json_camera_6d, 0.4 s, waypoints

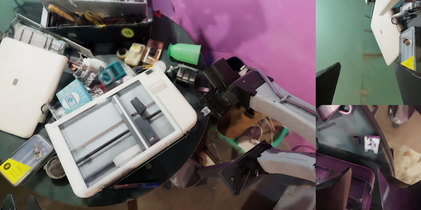R 180 8 732, -1 9 100, 69 72 -6, 42. L -348 246 519, 7 -89 44, 3 45 89, 86. Camera 764, 1 -33 -94
{"right": {"position": [0.180, 0.008, 0.732], "rotation": [0.725, -0.685, 0.066, 0.689, 0.723, -0.058], "gripper": 0.042}, "left": {"position": [-0.348, 0.246, 0.519], "rotation": [0.997, 0.049, -0.058, 0.030, 0.446, 0.894], "gripper": 0.086}}

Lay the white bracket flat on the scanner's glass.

{"right": {"position": [0.185, 0.017, 0.787], "rotation": [0.725, -0.683, 0.086, 0.674, 0.680, -0.289], "gripper": 0.041}, "left": {"position": [-0.347, 0.246, 0.519], "rotation": [0.997, 0.050, -0.059, 0.031, 0.446, 0.894], "gripper": 0.087}}
